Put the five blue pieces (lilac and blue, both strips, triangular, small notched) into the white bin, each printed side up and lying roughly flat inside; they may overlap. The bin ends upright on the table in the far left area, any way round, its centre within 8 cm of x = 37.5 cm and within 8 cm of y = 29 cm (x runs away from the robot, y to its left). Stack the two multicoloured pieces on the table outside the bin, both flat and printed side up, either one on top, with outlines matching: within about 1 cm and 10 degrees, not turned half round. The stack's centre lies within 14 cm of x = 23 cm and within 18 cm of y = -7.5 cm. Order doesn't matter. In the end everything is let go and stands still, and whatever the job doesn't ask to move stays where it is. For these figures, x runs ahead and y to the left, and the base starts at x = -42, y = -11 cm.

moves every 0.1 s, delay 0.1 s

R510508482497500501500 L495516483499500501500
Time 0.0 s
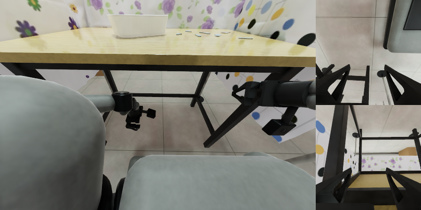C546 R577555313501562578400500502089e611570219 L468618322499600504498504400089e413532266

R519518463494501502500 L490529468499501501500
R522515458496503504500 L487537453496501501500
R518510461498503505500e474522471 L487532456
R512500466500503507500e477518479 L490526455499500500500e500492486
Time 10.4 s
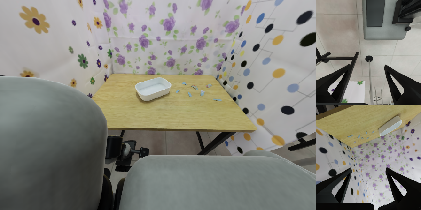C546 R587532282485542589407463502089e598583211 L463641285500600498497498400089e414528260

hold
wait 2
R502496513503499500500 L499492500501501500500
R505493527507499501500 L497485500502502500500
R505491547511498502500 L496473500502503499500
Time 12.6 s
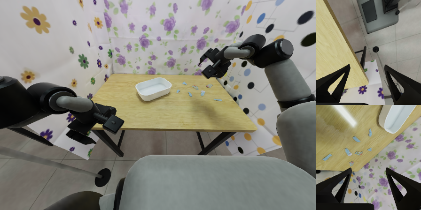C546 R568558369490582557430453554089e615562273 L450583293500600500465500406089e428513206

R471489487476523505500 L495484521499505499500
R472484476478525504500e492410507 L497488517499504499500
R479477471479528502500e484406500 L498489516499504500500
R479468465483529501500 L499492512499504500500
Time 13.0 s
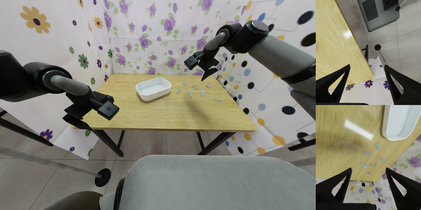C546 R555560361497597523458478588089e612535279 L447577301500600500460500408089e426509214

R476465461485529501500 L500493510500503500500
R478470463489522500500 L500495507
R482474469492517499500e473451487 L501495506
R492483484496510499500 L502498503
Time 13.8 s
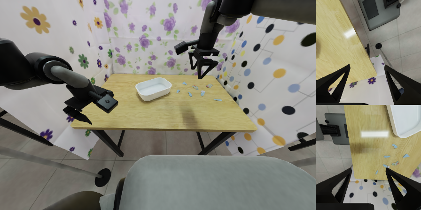C546 R546550343501600499498501600089e598503275 L446574305499600500458500409089e425507218

R499497500 L502499500
R499498500 L502499500
hold
hold
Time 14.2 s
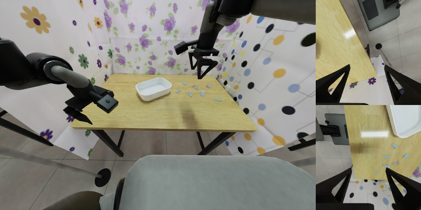C546 R546550343501600499498501600089e598503275 L446574305499600500457500410089e425507218

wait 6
B505501500
B510502500
B515502500
B518502500
B519502500
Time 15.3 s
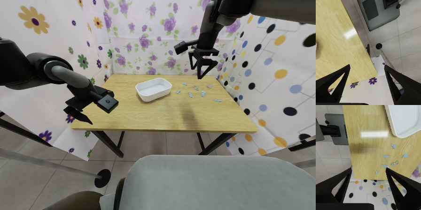C545 R538543346501600499497501600089e591496278 L439567307500600500458500409089e418500220

B519502500
B518503500
B518503500
B518503500
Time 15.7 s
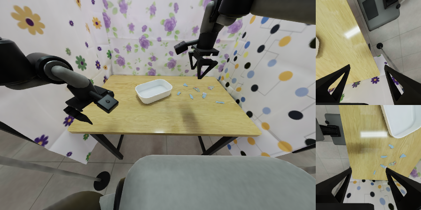C546 R543547345501600499498501600089e596500277 L444572305500600500458500409089e423505219

B518503500
B519502500
B519502500
B519502500
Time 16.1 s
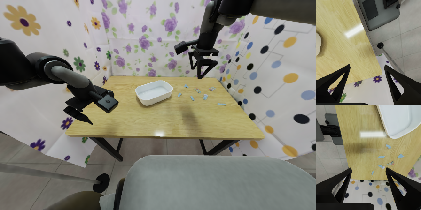C545 R544546345501600499497501600089e598499278 L445570306500600500458500409089e425503219

B519503500
B518503500
B518503500
B518502500
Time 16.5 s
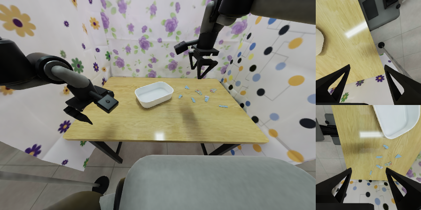C545 R541543347501600499497501600089e595497280 L442568307500600500459500409089e422501220

B519502500
B519502500
B519503501
B519503500
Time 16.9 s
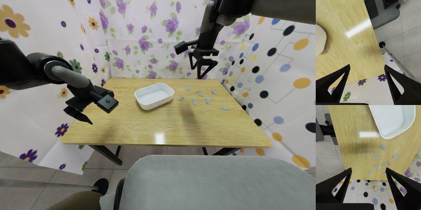C546 R544546343501600499497501600089e598499276 L445570303500600500459500409089e425503216

B518503500
B518503500
B518502500
B519502500
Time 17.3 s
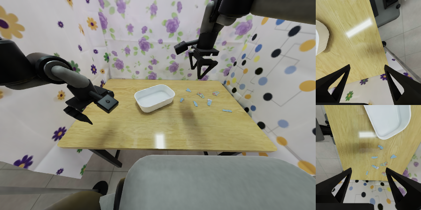C546 R544548341501600499498501600089e597501273 L444573302500600500458500409089e423506215

B519502500
B519503500
B519503500
B518503500
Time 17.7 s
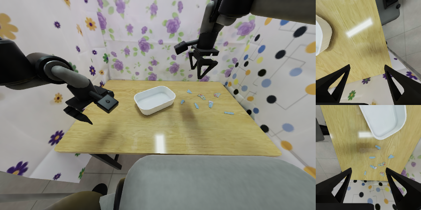C547 R543546344501600499497501600089e597499276 L444571304500600500458500409089e424504217

B518502500
B518502500
B519502500
B519503500
